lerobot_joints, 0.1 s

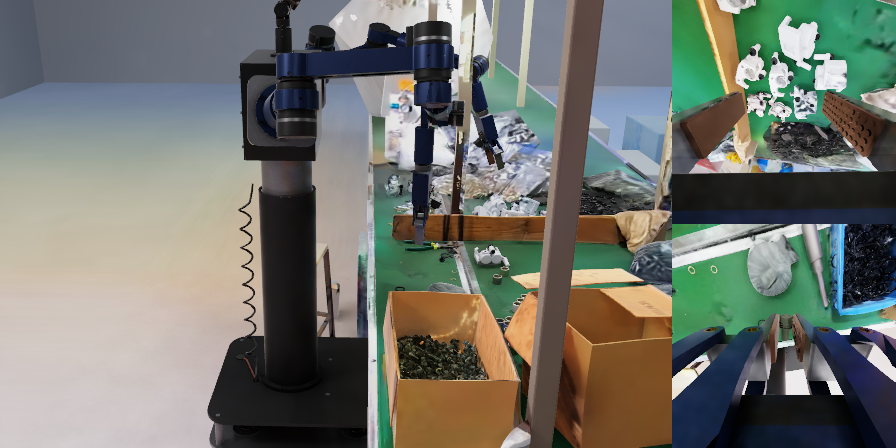R joints 1 60 -96 94 73 92, 318 -148 185, 0 0 -100, -21 -98 0, 14. L joints 8 28 -76 85 -57 -40, 613 435 216, 32 -2 -95, -18 98 -8, 74. Torso joints 89. Base. Camera 164 -1905 860, -3 94 -34, 100 4 0
{"right_j1.pos": 1.0, "right_j2.pos": 59.6, "right_j3.pos": -96.3, "right_j4.pos": 94.1, "right_j5.pos": 73.4, "right_j6.pos": 91.9, "right_grip.pos": 19, "left_j1.pos": 8.2, "left_j2.pos": 28.0, "left_j3.pos": -76.0, "left_j4.pos": 84.7, "left_j5.pos": -56.9, "left_j6.pos": -39.7, "left_grip.pos": 98, "t1.pos": 89.1, "forward.pos": 0.0, "left.pos": 0.0, "turn_left.pos": 0.0}

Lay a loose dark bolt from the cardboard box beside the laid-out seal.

{"right_j1.pos": 1.1, "right_j2.pos": 59.9, "right_j3.pos": -96.5, "right_j4.pos": 93.8, "right_j5.pos": 73.4, "right_j6.pos": 91.9, "right_grip.pos": 0, "left_j1.pos": 8.2, "left_j2.pos": 28.0, "left_j3.pos": -76.0, "left_j4.pos": 84.7, "left_j5.pos": -56.9, "left_j6.pos": -39.7, "left_grip.pos": 100, "t1.pos": 89.1, "forward.pos": 0.0, "left.pos": 0.0, "turn_left.pos": 0.0}
